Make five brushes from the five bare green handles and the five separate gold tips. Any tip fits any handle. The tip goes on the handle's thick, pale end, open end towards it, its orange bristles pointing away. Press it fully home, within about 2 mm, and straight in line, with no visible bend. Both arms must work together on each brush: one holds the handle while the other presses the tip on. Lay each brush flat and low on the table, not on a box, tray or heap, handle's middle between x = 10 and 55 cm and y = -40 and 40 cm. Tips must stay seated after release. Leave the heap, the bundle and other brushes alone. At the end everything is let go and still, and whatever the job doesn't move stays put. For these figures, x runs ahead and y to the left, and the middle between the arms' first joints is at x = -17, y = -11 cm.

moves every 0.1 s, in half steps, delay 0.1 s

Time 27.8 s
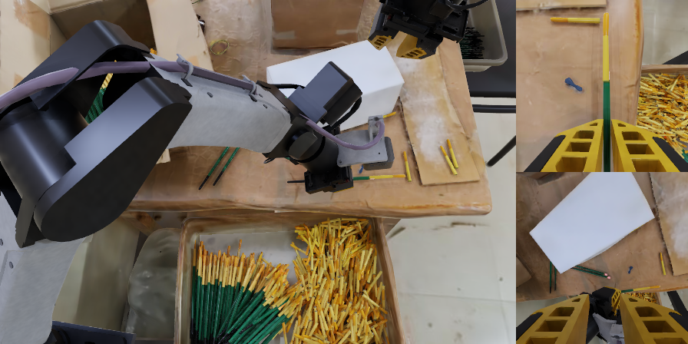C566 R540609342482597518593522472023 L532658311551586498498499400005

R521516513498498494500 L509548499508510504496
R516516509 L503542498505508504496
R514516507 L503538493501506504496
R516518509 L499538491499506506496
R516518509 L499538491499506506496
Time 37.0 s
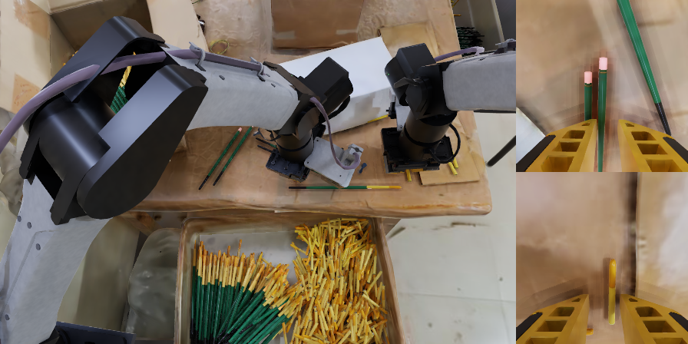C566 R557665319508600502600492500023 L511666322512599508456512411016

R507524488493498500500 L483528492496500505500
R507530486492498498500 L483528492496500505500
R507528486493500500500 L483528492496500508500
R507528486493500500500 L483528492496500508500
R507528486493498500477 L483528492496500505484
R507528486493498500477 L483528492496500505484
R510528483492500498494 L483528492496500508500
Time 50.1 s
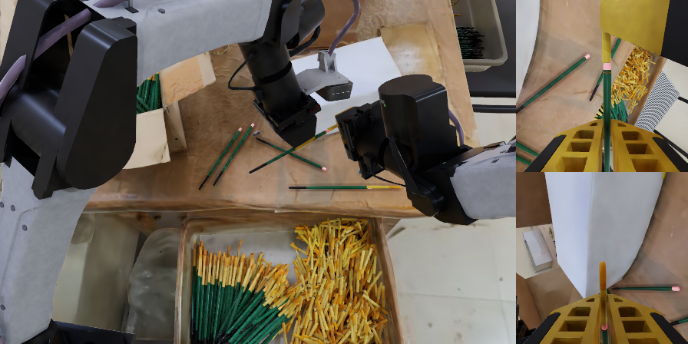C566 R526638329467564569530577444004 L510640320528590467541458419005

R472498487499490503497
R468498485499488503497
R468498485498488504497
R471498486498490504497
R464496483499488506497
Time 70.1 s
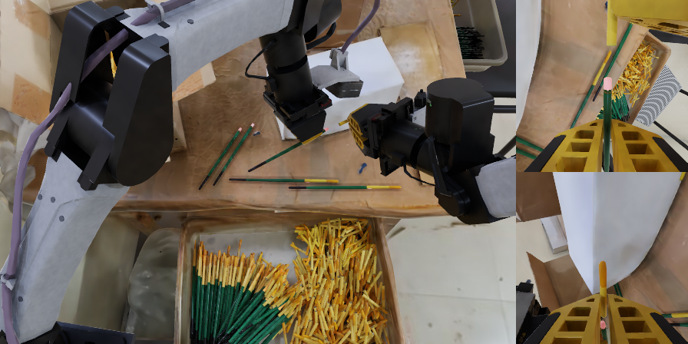C566 R530638330448552568522585452004 L512640322520591464542459419005

R501492504
R499492503
R501492504
R501492504
R501492504
R498492504
R501492504
R499492506
R499492506
R501492504
R501492504
R501492504
R501492504
R501492504
R495494503
R492496503
R488496501503498501497
R482496498501496502497
R482496498
R481496496501496502497
R481496496503494501497
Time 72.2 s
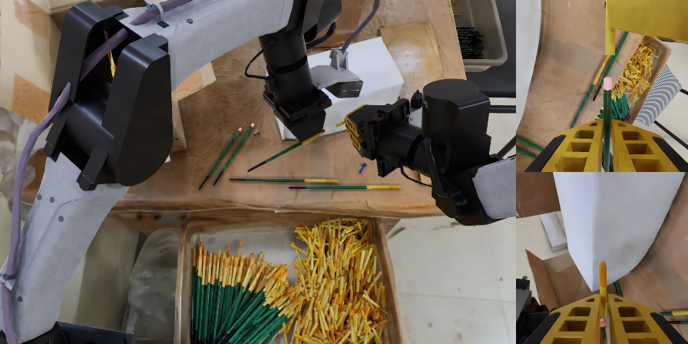C566 R528638330447552567523585452004 L512640322520591464541459419005

R481496496
R479496495
R476498492500494500497
R476498492500494500497
R473498489501492502497
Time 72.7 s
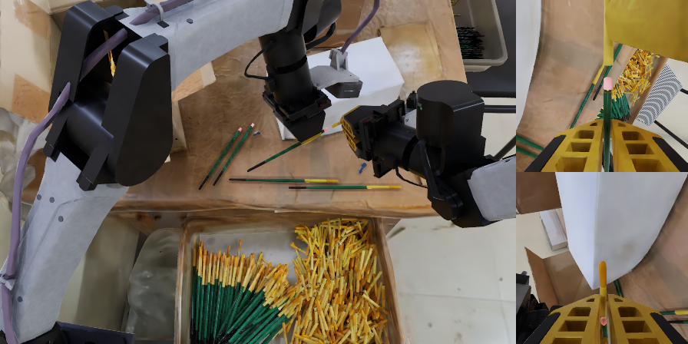C566 R527638329448552568523585453004 L512640322520591464541459419005

R469498487499490503497
R473498489499490503497
R476498490499490503497
R472498487499490503497
R471498486499490503497
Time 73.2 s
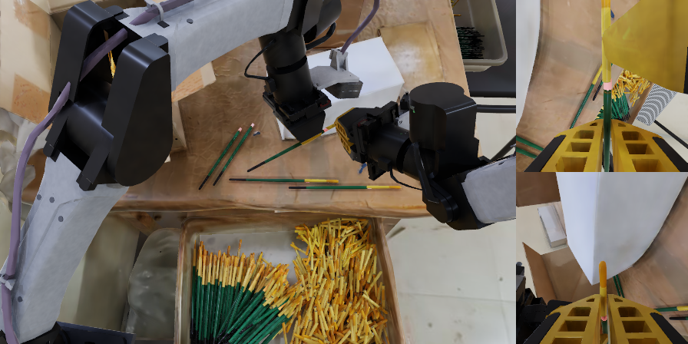C566 R524638328446552567525585454004 L512640321520591464541459419005

R468498485499488503497
R464498483499486503497
R463498481499486503497
R459498479499484503497
R462498480499486503497
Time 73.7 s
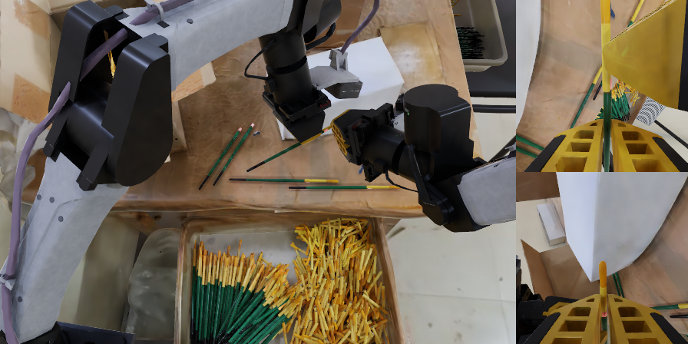C566 R523638328446552567526585454004 L512640321519591464541459419005

R459498479498484504497
R456498474498482504497
R450498473499480506497
R449498472497480507497
R500500500500500500497 L504498499
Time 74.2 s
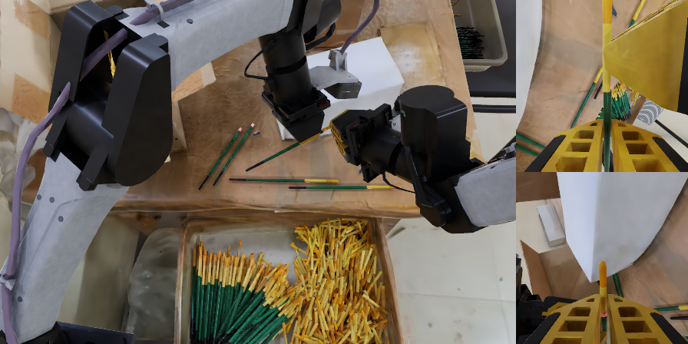C566 R522638328448552567526585455004 L512640322518592464542460418005

L504498499
R496500498 L504498499
R495500496 L504498499
R496500498 L503498498
R499500498500500500497 L503498498
R500500500 L503498498
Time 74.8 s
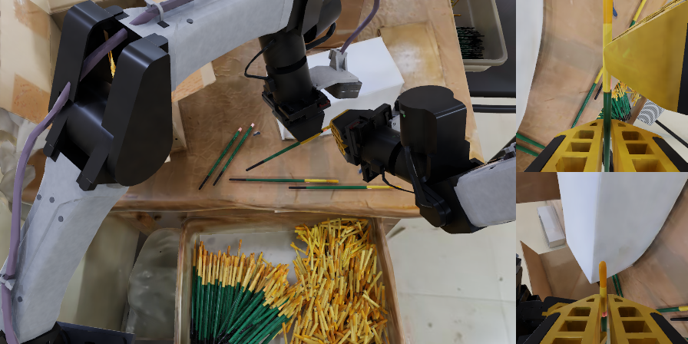C566 R523638328448552568526585455004 L512640322519592465542460418005

L503498498
L503498498
L503498498
L503498498
L503498498
L503498498
L503498498
L503498498
hold
L503498498
L503498498
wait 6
R499500498500498500520
R499500498500498500520
R499502498500500500513
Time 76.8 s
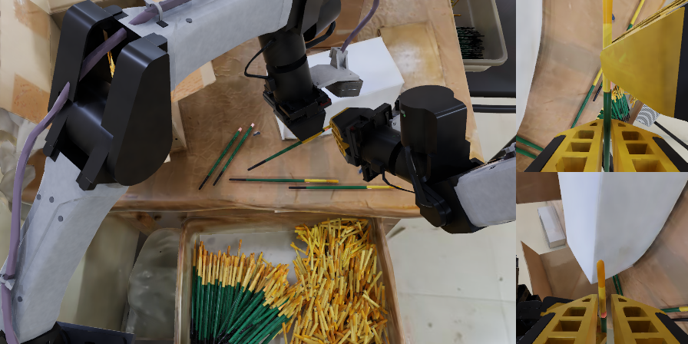C566 R523638328448552568526585455016 L513639322522591464541458419005

L487512499501500509496
R504502502 L484512501502500511496
R504502502 L484512501504500509496
L485514503504500509496
L484512501502500511496
R527498494502500499500 L484512501502500511496
R554492487505500497500 L484512501502500511496
R576498480502490489500 L485514503504500509496
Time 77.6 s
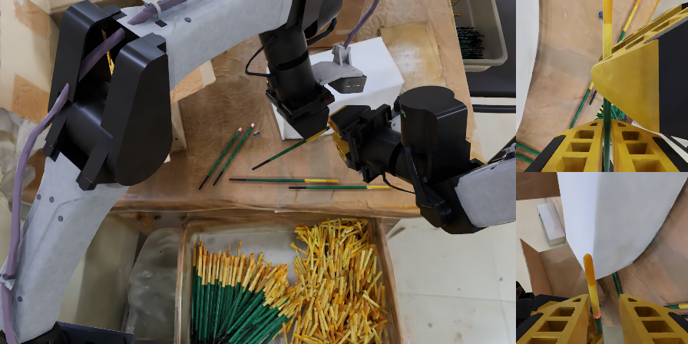C566 R524638326446552567526585455022 L514639322524590464540457419005

R591506481498482479500 L485514503504500509496
R577512482497478478500 L484512501502500511496
R564502488502468474500 L477524494507504510496
R562496494504462471500 L470534489511510512496
R563492508505458468500 L459544465520520515496
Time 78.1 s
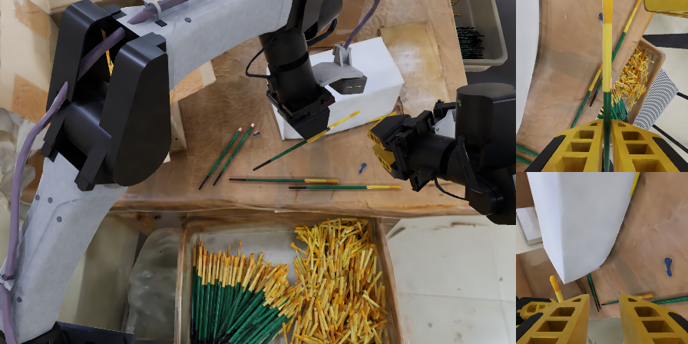C566 R541644320448567553543574448022 L514640321524590465540458419005

R562482523512454468500 L453548449530530519496
R557486524511452466500 L452540441533536521496
R557496519510452464500 L452534443537538523496
R555502521507452464500 L447536458540536523496
R557510519504452463500 L443538469540534526496
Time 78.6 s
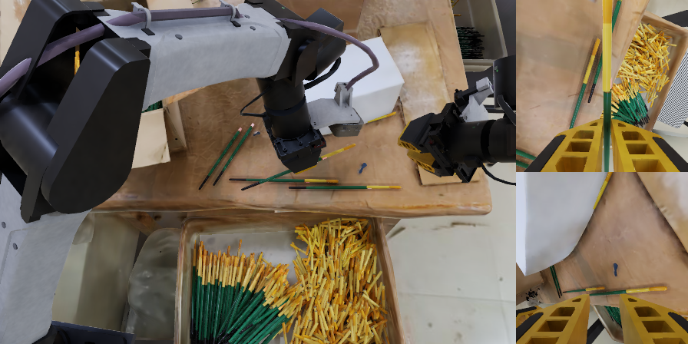C566 R552644320450579536566562457022 L510646312517596478526474407005

R560518517503454462500 L444540478540534526496
R563520518502456460500 L445544484541534525496
R564520517499456460500 L449550493541534525496
R564522517498456458500 L450554498542534527496
R563524515496458459500 L453564503536530529496
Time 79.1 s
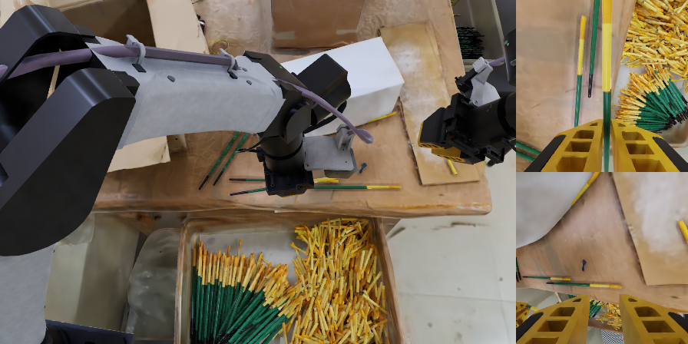C566 R561645320459589519586545475022 L506652308510599498506498400005

R564526512495458457500 L451572502532528529496
R560530510494458458500 L460568505525522526496
R559532508492458457500 L457570500521516527496
R555536506491458458500 L454570493512510528496
R551540504490458456500 L447568486505506528496
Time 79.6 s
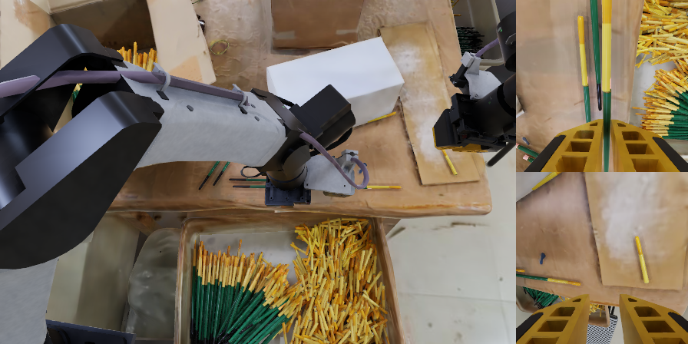C566 R570648320477597505597523497022 L507659309508599514492515401005

R543544502490462461500 L447562486502504528496
R533548502491464465500 L449558486501502526496
R524546500491472472500 L449556486500502524496
R520544501491478477500 L451554485501502523496
R515532497493486483500 L455548487500502522496
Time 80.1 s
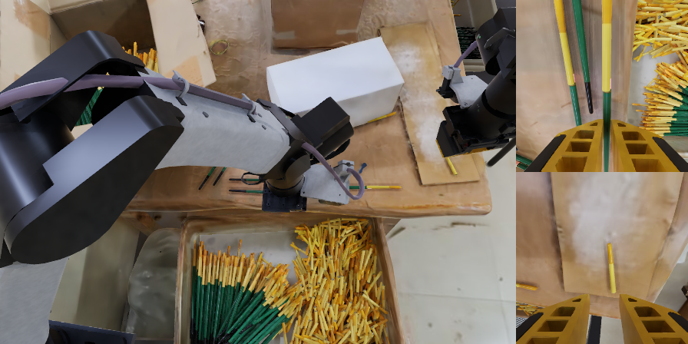C566 R576654321495600498598505517022 L505663308504599514490514401005

R511524495493492490500 L455546487502502521496
R507516496494496492500 L456544489502502521514
R507516496496496493500 L456542489502502521513
R505516497496498493500 L456542489502502521509
R504516495494498495500 L456542489502502521500
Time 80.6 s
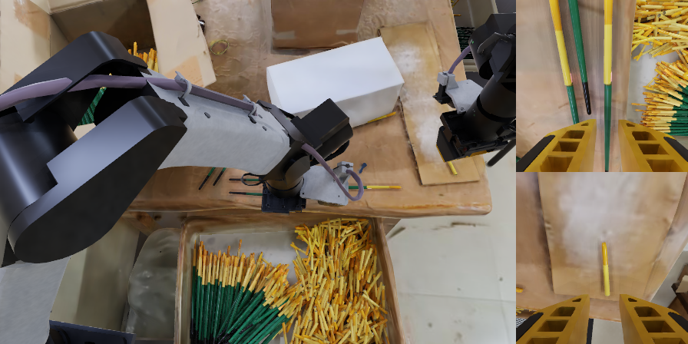C566 R577656320499600496598502520022 L504663308504599513490514401017

R504516495495498496500 L456542489502502521500
R503516498495496496500 L456542489502502521500
R504516495495496496500 L467520501505498514500
R504516495495498496500 L486490515509494503500
R504516495495498496500 L495460521509488496500
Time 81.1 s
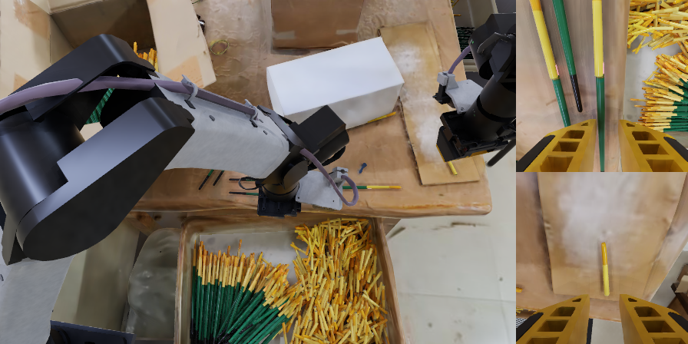C566 R577656320499600496598502520022 L502666307500599513489513401017

R504516495495498496500 L491444523510480493500
R504516495495498496500 L488428532513468487500
R504516495495498496500 L482420541514456481500
R504516495495498496500 L470432549513448479500
R503514498495498496500 L466444552513444477500
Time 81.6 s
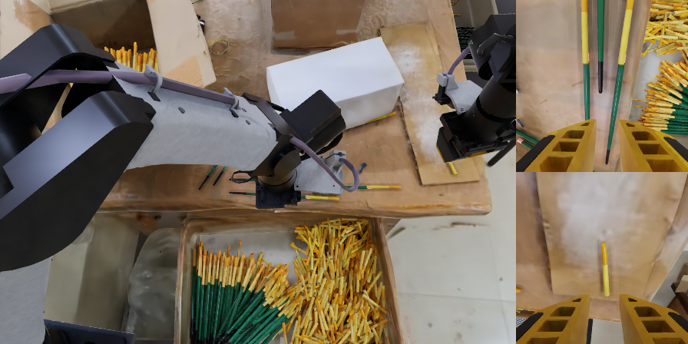C566 R577657320499600496598502520022 L501658311505598518502518402017

R503506501 L466456552513444477506
R502500506 L465460548511444478506
R499496506 L464464546511444478500
R499496506 L462466547513444477500
R499498506 L459470547513444477500
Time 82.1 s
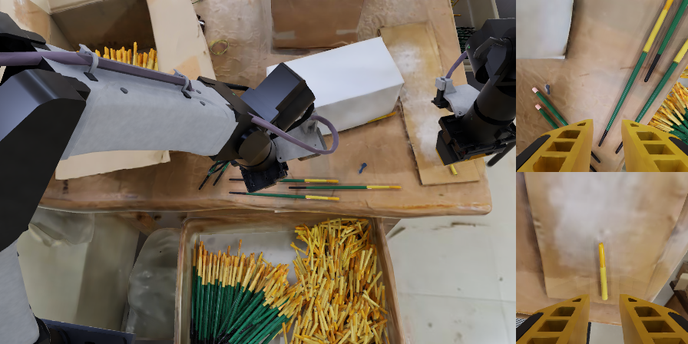C566 R578658320500600494598501521022 L496652319512596526534521408022

R499498506 L455474545511444478500
R499498506 L456480542511442478500
R499498503 L457484539511442478500
L456498535511442480500
L455510533509442482500
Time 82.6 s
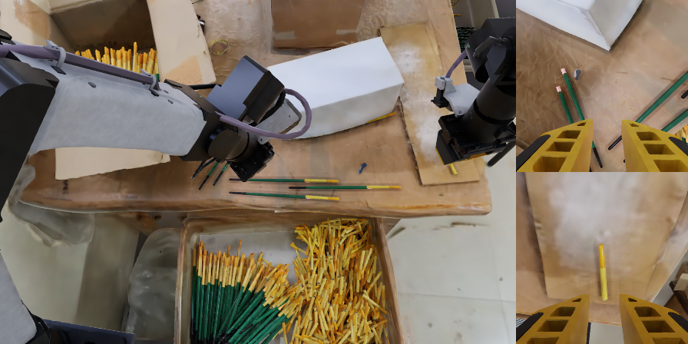C566 R578658320500600495598501521022 L490652326516592536563519425022

L462506526507456486500
L465518519505462489500
L469526514504466492500
L470532513502468496500
L467538508499474498500
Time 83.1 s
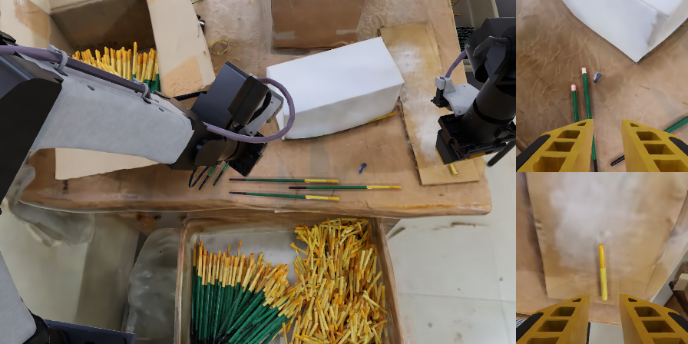C566 R578658320501600495598501521022 L487653330518588545579514441022

L470534509500480500500
L472528509499484503500
L476526507499486503500
L477520509499486503500
L481510511501488502500
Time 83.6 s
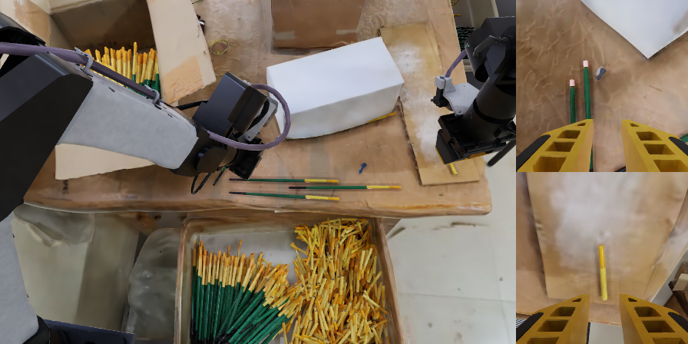C566 R578658320501600495598500521022 L486658331517588545583512445022

L485500513503490501500
L485500513503490501500
L485500513503490501500
L485500513503490501500
L485500513503490501500
L486500512503490501500
L487500509502492503500
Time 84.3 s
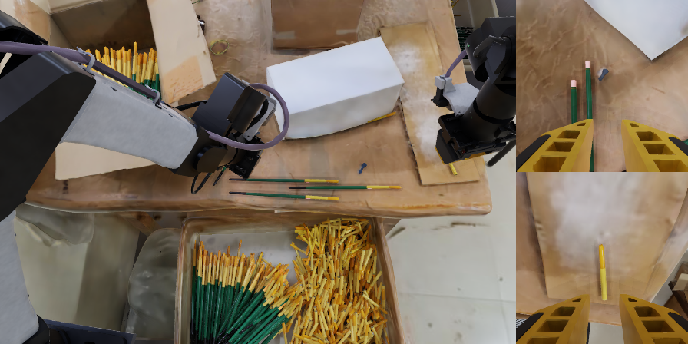C566 R578658320501600495598500521022 L485659331517587546584512447022

L492502506501494502500
L493502504
L495502503
L495502503
L495502503
L495502503
L495502503
L495502503
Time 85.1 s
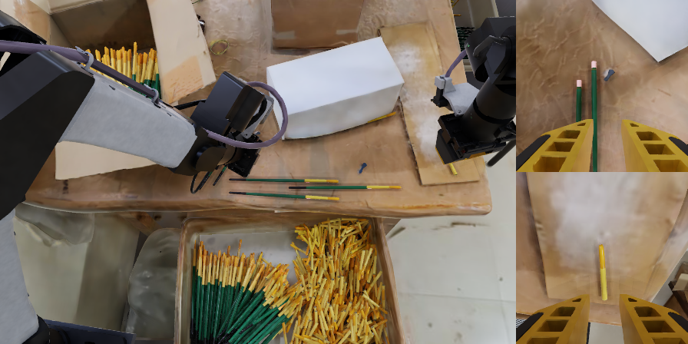C566 R578658320501600495598500521022 L485658332515587547585512449022

L497502502
hold
hold
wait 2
R498516494499496498500 L496510505
R497530485497494499500 L491522508500498500500
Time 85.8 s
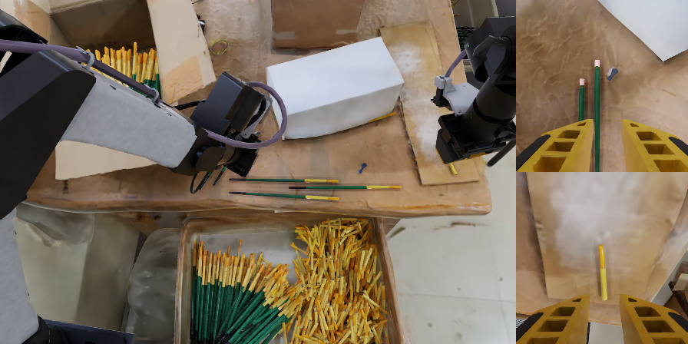C566 R578658320501600495598500521022 L484659332514587547586513450022

R498528482496494501500 L492520506
R499532481 L498520508502500499500
R501536480 L506516513
R501534477 L504514509
R501532470493498500500 L501514502498500501500
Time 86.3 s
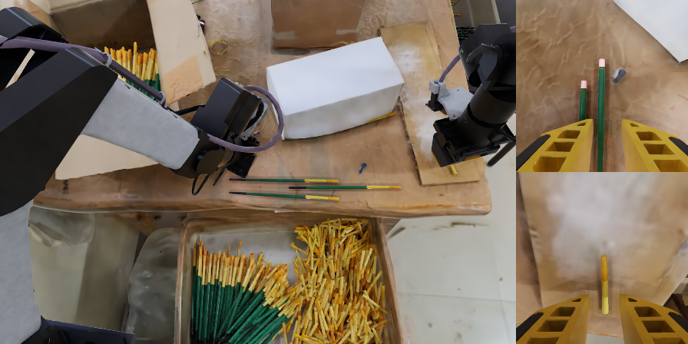C566 R577662320501600495597500524022 L483664334514587548586513451022

R501528470490500500500 L503510501
R501526473493500500500 L504508502500502500500
R502526474493500500500 L501512497499502503500
R501528470490500500500 L497518492496502505500
R500532468490500500500 L492522488493502504500
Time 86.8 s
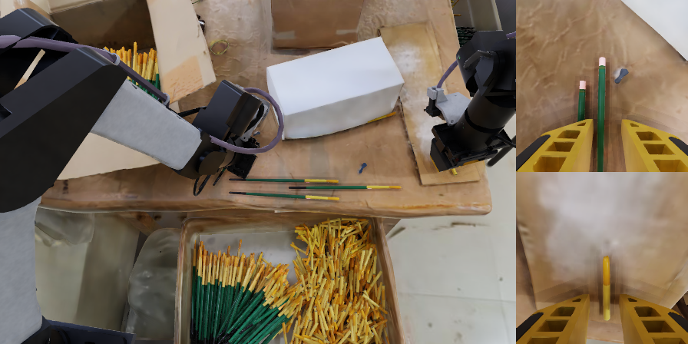C566 R577664319501600494597501524022 L483665334514587548587513452022

R502536467488500501500 L492526484493502504500
R502534467488500501500 L490526482493502504500
R502534467488500501500 L490526482493502504500
R500534468488500501478 L490526482492502506478
R502534467488500501478 L489526481492502506478
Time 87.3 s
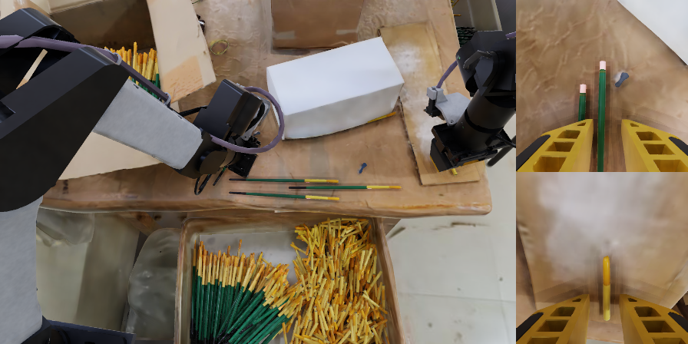C566 R578664319502600494597500524014 L483665335514586548587513452014

R497534468489500502494 L489526481492502506495
R497534468489500502500 L489524481492502506500
R497534468489500502500 L489524481492502506500
R497534468489500502500 L489524481492502506500
R499534467489500502497 L489524481492502506496
R497534468489500502497 L489524481492502506496
R497534468489500502497 L489524481492502506496
R497534468489500502497 L489524481492502506496
R499534467489500502497 L489524481492502506496
R497534468489500502497 L489524481492502506496
R497534468489500502497 L489524481492502506496
R499534467489500502497 L489524481492502506496
R488488482496504505497 L500488486497502502496
R476442497504508507497 L510450490502504499496
R457412500508520516497 L519416489
R441384509517532525497 L533386495507504493496
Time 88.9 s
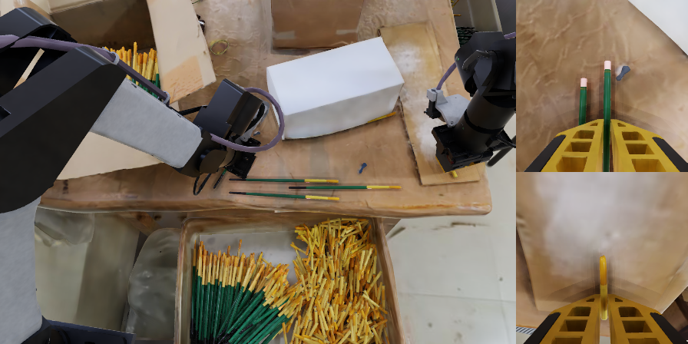C566 R577662318502600491597500523004 L482664333512588546586514452004

R436382517521542531497 L543370495510504490496
R438400508518548534497 L549370491510504490496
R441428494512548535497 L548378482507508488496
R441442487508546536497 L548384477503510483496
R453454491507536529497 L539410483503510483497
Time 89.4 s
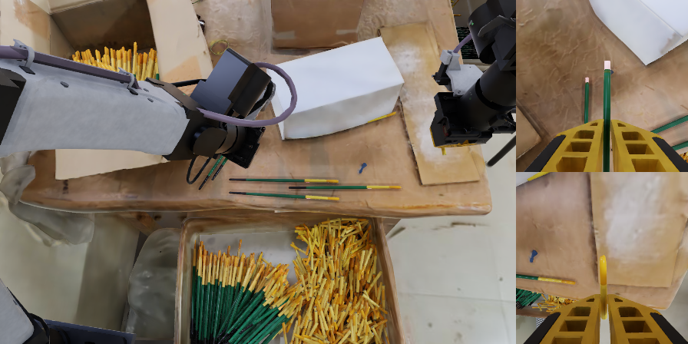C566 R567646321487599503599513502004 L485646330512588545586513450004

R453448498510536529497 L548412477498518479497
R452446501511540531497 L553410464493524478497
R462454497508532526497 L549422469496522481497
R459452496509534528497 L557422473498526475497
R456454499511538531497 L554430468493530476497
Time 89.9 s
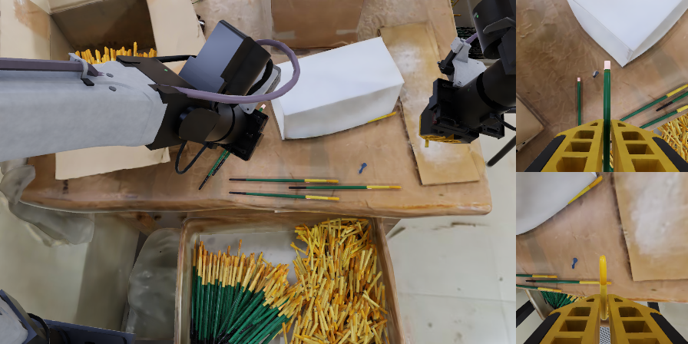C566 R559640322475596513595527482004 L489634326521589541584506446004

R448450499511542534497 L553436464488534475497
R446448498510546537497 L555434470488536472497
R446452495509546538497 L556448472488538472497
R448458494507548539497 L551462472485538471497
R449464493507548539497 L548472477484536472497
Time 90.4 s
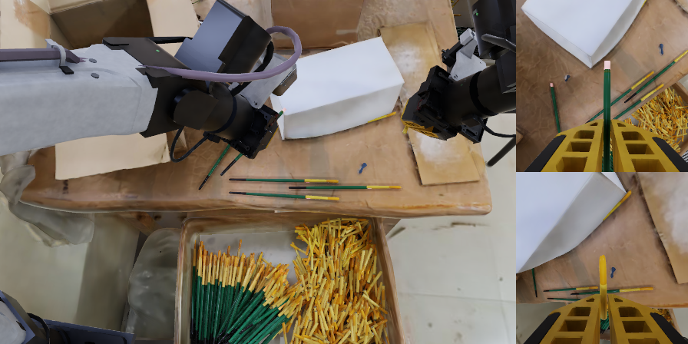C566 R550634326465589531582545464004 L496629321536589528575491434004

R452468494506548537497 L549480479484536472497
R454474493504548538497 L548494482484538472497
R455480494504548538497 L547504480482538474497
R457500493500548536497 L548514489482538474497
R463518491497548531497 L552516494484538472497
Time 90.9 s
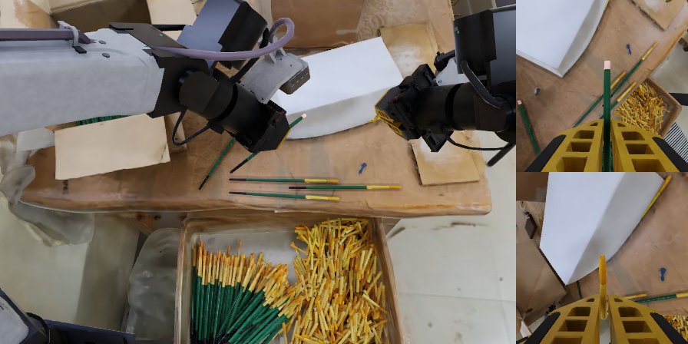C566 R539631329457576549559564451004 L503630320550586511561474425004

R479520490494538523497 L542506494490530475497
R489530488492534517497 L535506495493526478497
R493538490493530514497 L535502498495524479497
R492542488495526513497 L533508502496522481497
R499534484494520509497 L525502498497518485497
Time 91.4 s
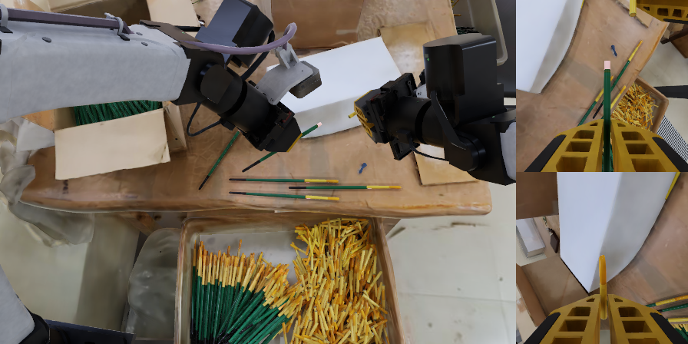C566 R531633331457568560539573444004 L508636320558582498550463421004

R504532485493516504497 L522496497500516486497
R504528488496514505497 L522490500500514486497
R500528490496512505497 L520494501500512486497
R502530484495510503497 L517496500499512488497
R504520488497508502497 L511496495499510491497
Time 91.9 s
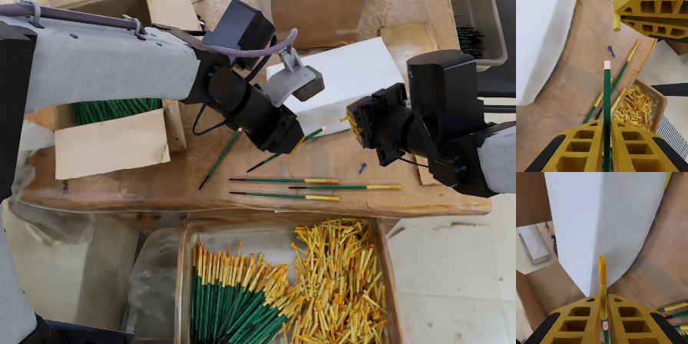C566 R529637331459567562531574441004 L509639321560580494546460420004

R505508494500506500497 L507496493500508493497
R507504496 L506494491498506494497
R505504494 L506494491498506494497
R505504494 L506494491498506494497
R505504494 L506494491498506494497
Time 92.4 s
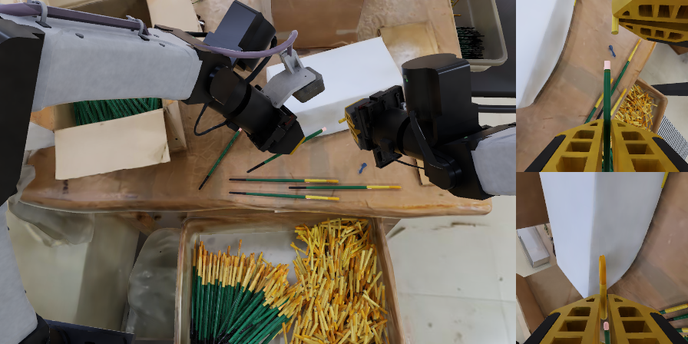C566 R529637331460567563530574440004 L510640321560580494545460420004

R505504494 L506494491498506494497
R505504494 L506494491498506494497
R504506492 L504496492498506494497
R506506491 L504496495
R503504493 L502498496
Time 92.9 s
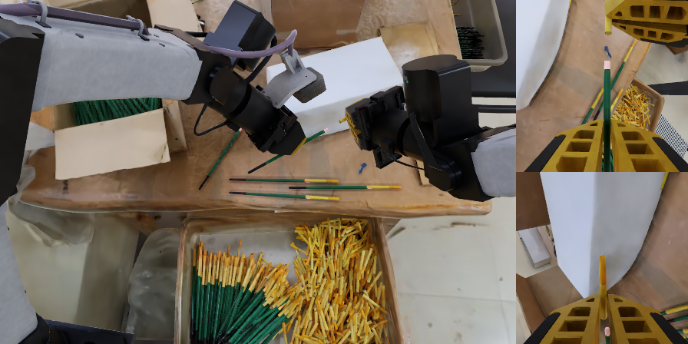C566 R529638331461566564530575440004 L510639320561579492543459420004

R502502496
R502502496
R502502496
R502502496
R502502496
R502502496
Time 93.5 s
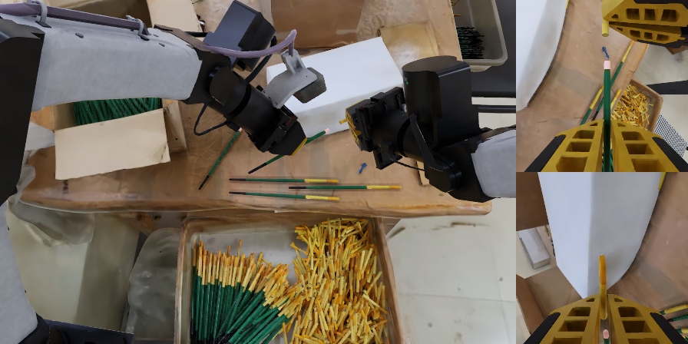C566 R530638331461567563530574440004 L510639320562578492542458419004

hold
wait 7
R497496499
R494494499
R488494496501496502497
R482494495
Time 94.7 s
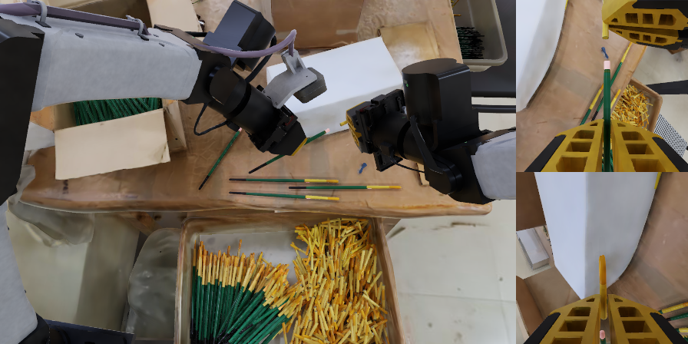C566 R530638330461567563530574440004 L511639320562578491541458419004

R484494494
R481496494500494500497
R480496492
R483494492500494500497
R483494492
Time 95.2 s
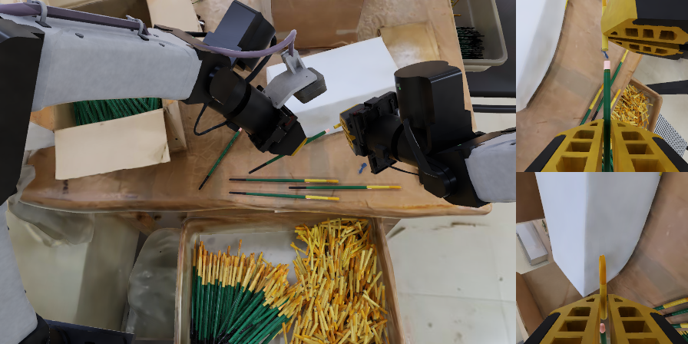C566 R527638329460567562531574440004 L510639320562578491541458419004

R480494492501494502497
R480494492501494502497
R479496490500492500497
R480496489500494500497
R482496491500494500497
